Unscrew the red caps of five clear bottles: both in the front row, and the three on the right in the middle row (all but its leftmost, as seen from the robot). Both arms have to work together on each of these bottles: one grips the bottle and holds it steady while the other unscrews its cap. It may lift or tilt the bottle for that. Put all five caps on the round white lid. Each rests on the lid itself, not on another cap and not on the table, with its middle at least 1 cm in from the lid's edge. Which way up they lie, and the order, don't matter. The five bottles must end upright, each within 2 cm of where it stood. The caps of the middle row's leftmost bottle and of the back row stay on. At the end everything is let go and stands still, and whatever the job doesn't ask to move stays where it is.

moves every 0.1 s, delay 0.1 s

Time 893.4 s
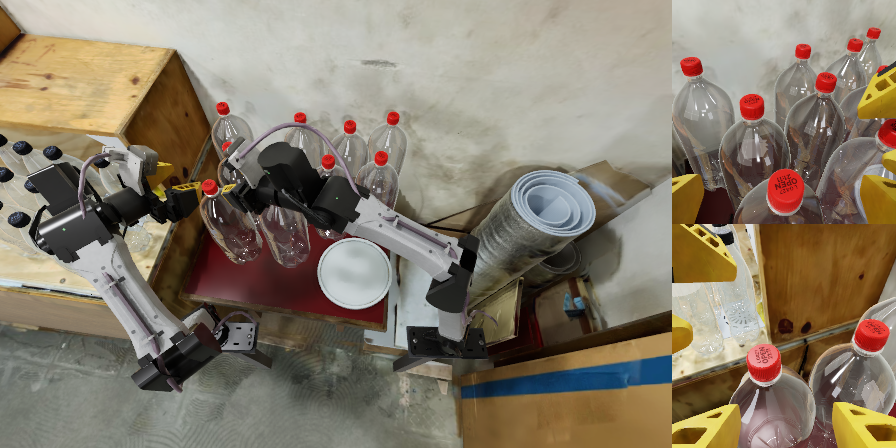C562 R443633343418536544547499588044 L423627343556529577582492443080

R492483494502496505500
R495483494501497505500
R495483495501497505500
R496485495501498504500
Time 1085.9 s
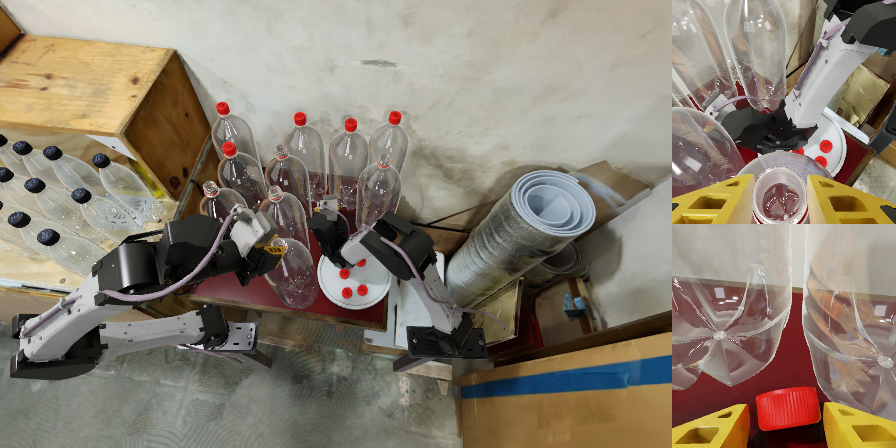C562 R490724385492534594600499508034 L471643314571552547555500417025

R502501504499498499488
R502500503499499499490
R501500502500499500494
R501500501500500500494
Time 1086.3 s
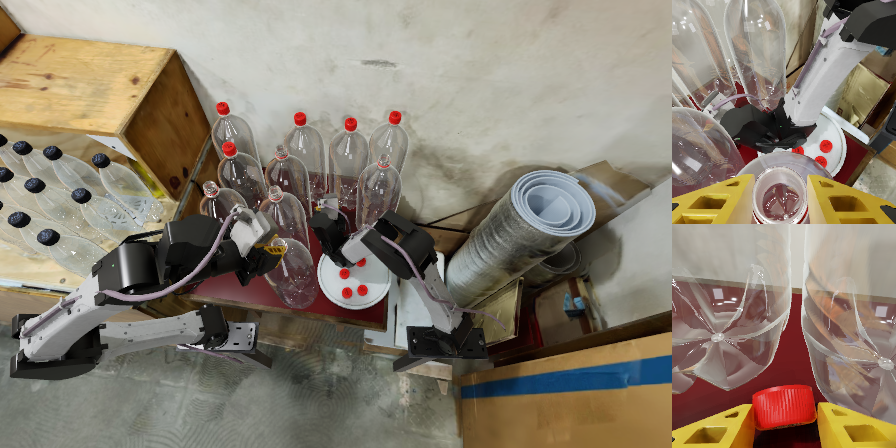C562 R490724386491535593600499510030 L471643314571552547555500417025

R501501500500500500494
R501501500500500500504
hold
hold
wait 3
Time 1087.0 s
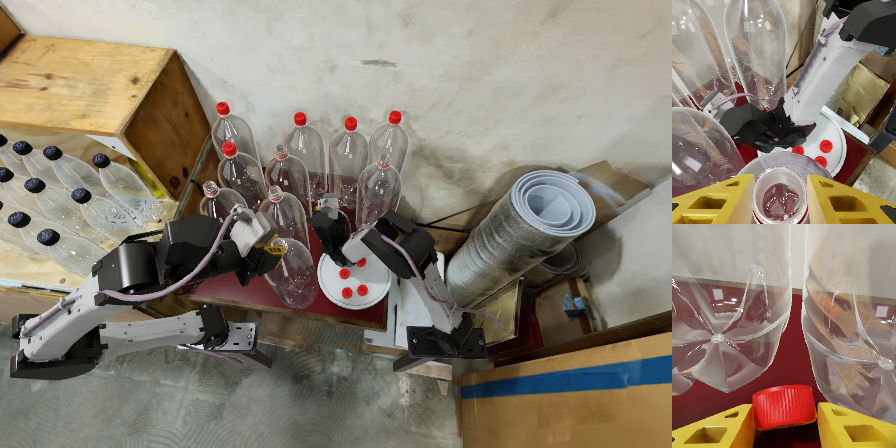C562 R490724387491535593599499510030 L471643314571552547555500417025

hold
R501500499
R501500498500499500500
R501499496500498500500
R501499493499496499500
R503500490499495499500
R502498488499493499500
R503498485499491499500
